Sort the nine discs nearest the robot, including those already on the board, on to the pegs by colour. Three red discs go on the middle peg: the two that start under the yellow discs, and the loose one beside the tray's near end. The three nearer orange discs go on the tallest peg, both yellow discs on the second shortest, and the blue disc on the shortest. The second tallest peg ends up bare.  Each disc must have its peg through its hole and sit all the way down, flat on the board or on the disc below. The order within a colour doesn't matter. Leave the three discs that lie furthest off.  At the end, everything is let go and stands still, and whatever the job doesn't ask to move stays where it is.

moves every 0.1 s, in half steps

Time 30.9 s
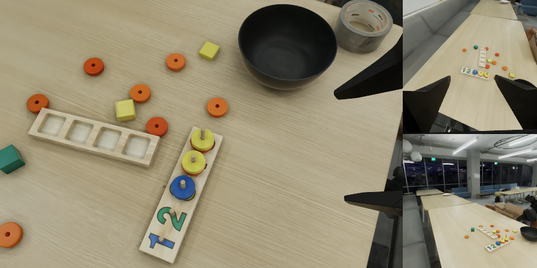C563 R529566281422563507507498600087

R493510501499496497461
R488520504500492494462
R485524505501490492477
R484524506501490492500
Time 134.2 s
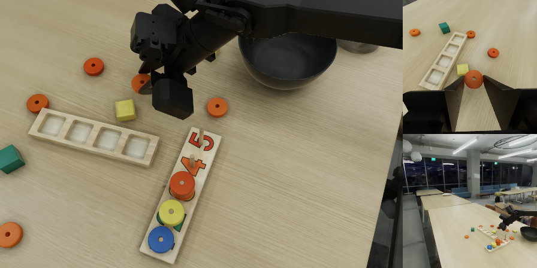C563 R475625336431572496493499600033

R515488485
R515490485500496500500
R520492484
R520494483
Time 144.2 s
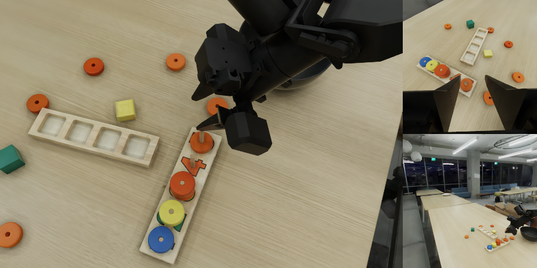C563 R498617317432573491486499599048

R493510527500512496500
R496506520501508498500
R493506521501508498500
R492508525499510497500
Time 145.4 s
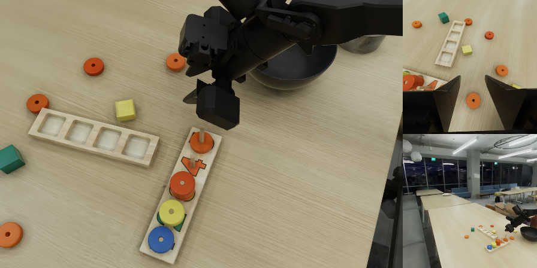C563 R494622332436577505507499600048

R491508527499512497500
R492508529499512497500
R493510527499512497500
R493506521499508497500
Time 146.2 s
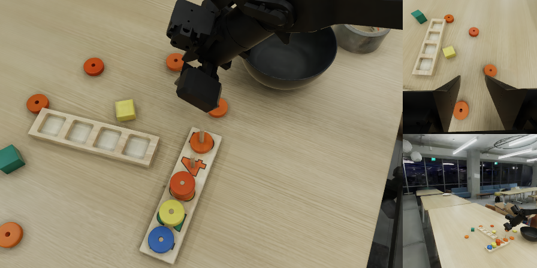C563 R491625342441580513520499598048

R494508526499512497500
R492508525499510497500
R493508521499510497500
R494506519499508497500
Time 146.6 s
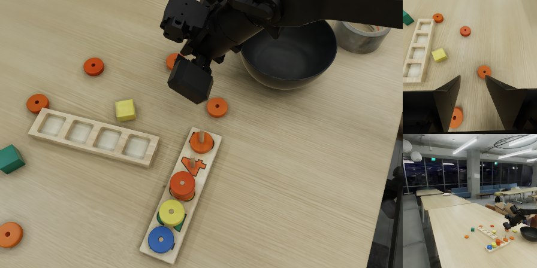C563 R490627347444581517527499596048

R495506517499506497500
R498504516499506497500
R496504514
R495504511500504500500
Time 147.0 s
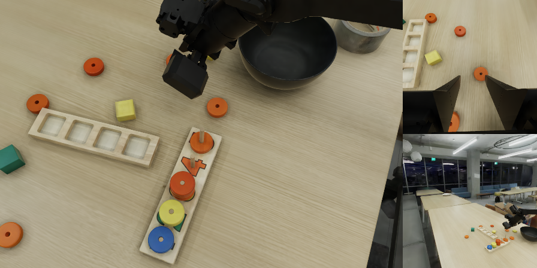C563 R489628350446582519531499595048

R497504512500504500500
R497502512500506500500
R498504510
R499504508499504497500
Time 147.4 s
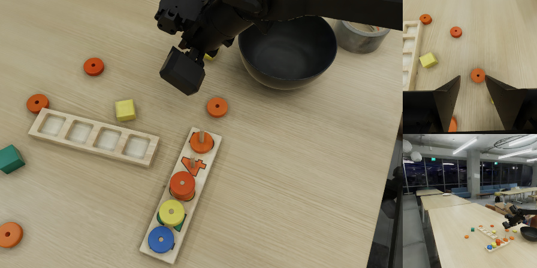C563 R488629352446582520534499594048

R497502507
R498502510
R497502507500504500500
R499504508
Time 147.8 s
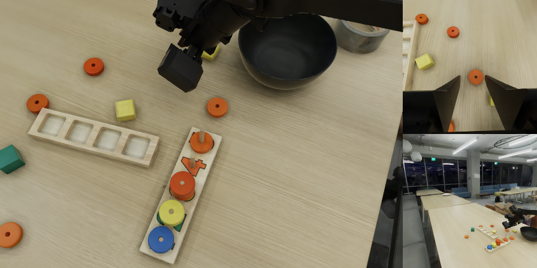C563 R488629354448583521536499593048

R499502508498504499500
R497502507
R499504508501504498500
R498502510
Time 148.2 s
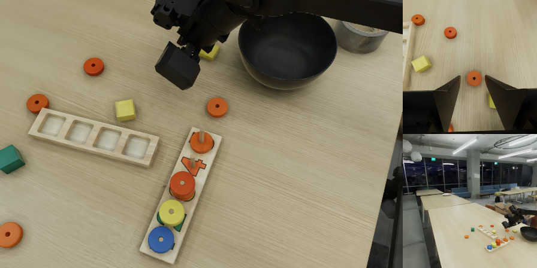C563 R487630355448583521537499593048

R498502506
hold
hold
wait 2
R500506500
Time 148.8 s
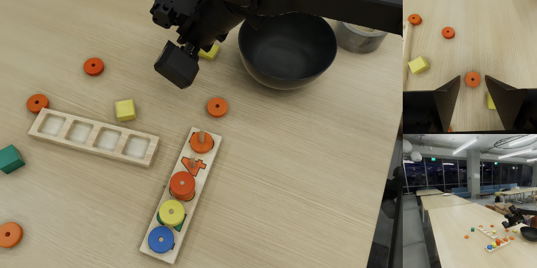C563 R487630356449583523538498592048

R500510500
R500512500
R499510502
R499510502
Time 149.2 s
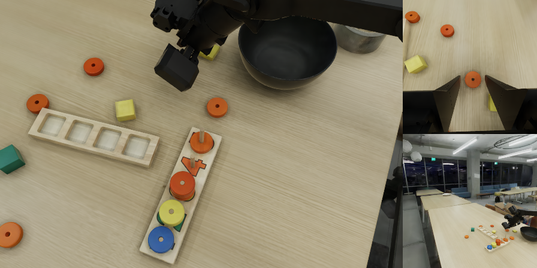C563 R487632356449583523538498592048

R502510501
R502510501
R500510500
R500506500
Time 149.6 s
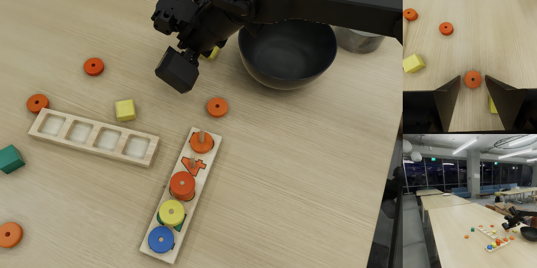C563 R487634356449583523538498592048

R500508500
R500508500
R500508500
R500508500
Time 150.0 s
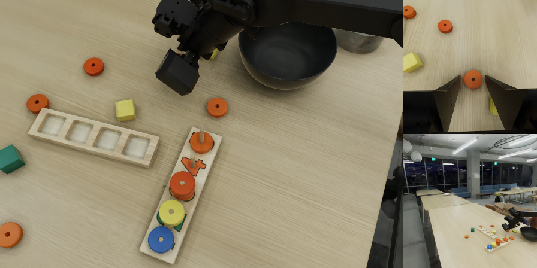C563 R487635356449583523538498592048

R500510500
R500506500498500499494
R500504500498500499494
R502500501500502500489
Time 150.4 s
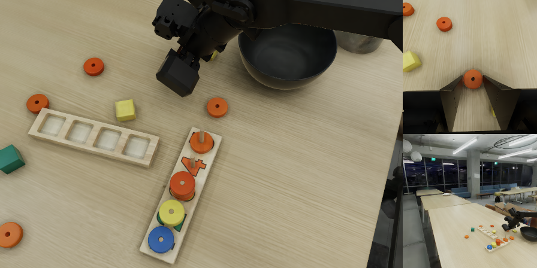C563 R487637356449583522538499593038

R500498500500500500489
R502500501500500500489
R499498502500500500489
R500500500500500500489
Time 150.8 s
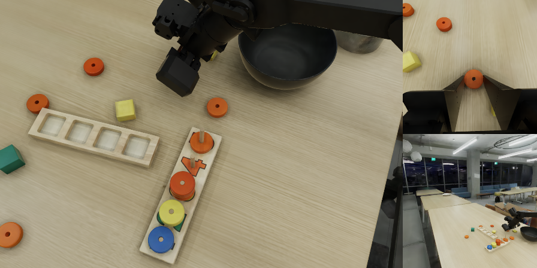C563 R487637356449583522538499592033

R500500500500500500489
R500502500500500500489
R500498500500500500505
hold
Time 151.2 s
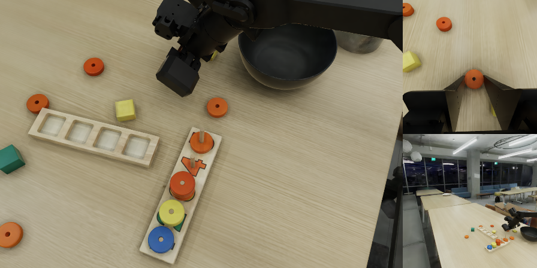C563 R487637356449583522538499592032

hold
hold
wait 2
R500484500
R500472500
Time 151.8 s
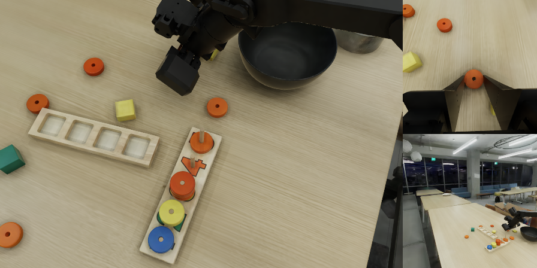C563 R487635356449584522538499592033

R502462496
R503460493
R504464484500496500500
R506466476500488500500
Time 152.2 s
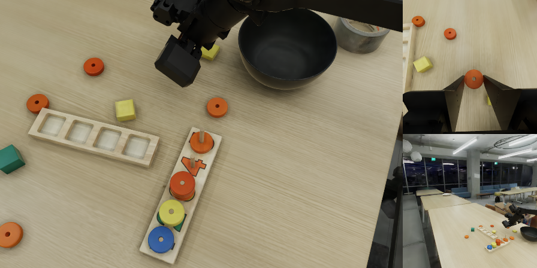C563 R488627355449583521537499593033

R507478473500486500500
R508488471500486500500
R508494475500488500500
R506494474500488500500
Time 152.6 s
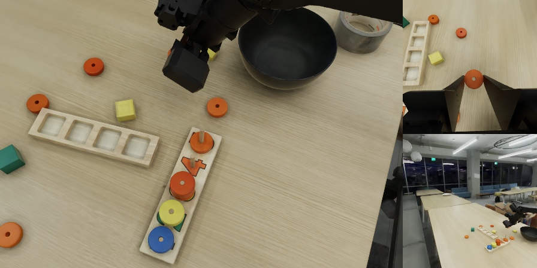C563 R490624349447583516528499596033

R507494473500486500500
R508496471501486498500
R507496473500486500500
R507494473500486500500
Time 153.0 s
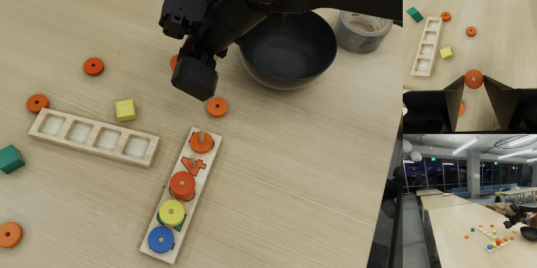C563 R491623344446583511518499598033

R508496471500486500500
R508496471500486500500
R508496471500486500500
R508496471500486500500
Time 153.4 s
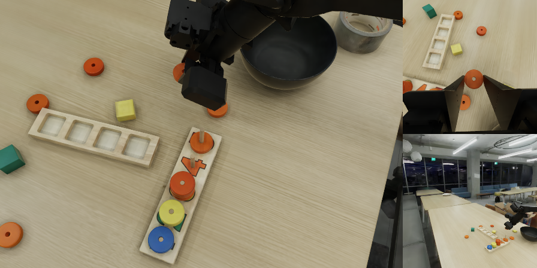C563 R493622338445583506509499600033

R507498473501488498500
R506496474500488500500
R507496473500486500500
R508496471500486500500
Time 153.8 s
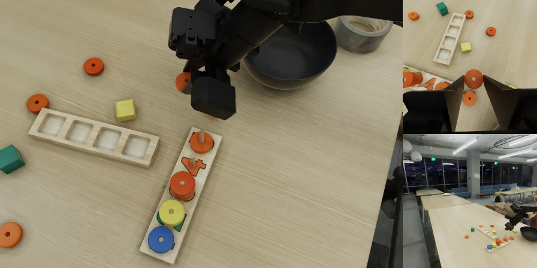C563 R494621333445583501500499600033

R506496470500486500500
R508496471501486498500
R509496473500488500500
R509498473500488500500
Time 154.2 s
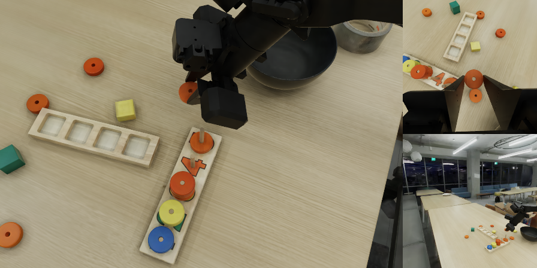C563 R495620327445583496491499600033

R507498473500488500500
R507496473500486500500
R509496473501488498500
R507496477500490500500
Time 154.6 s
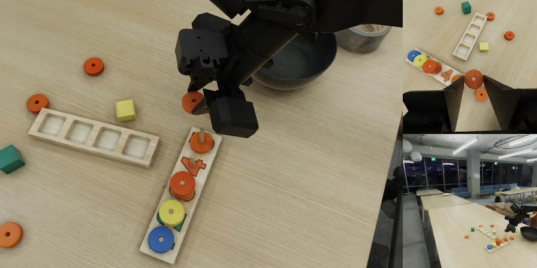C563 R497619322445583491482499598033

R506496481500490500500
R503498482500490500500
R504498486500494500500
R504500486500496500500
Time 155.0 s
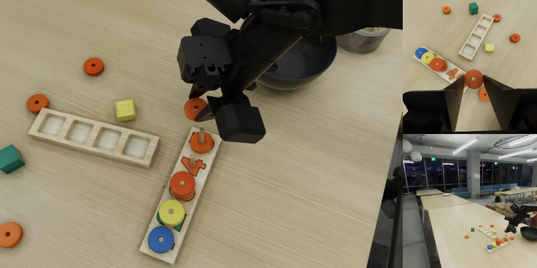C563 R498618319446583488477499597033

R505500487501494498500
R503498488500494500500
R503498488500494500500
R503500488
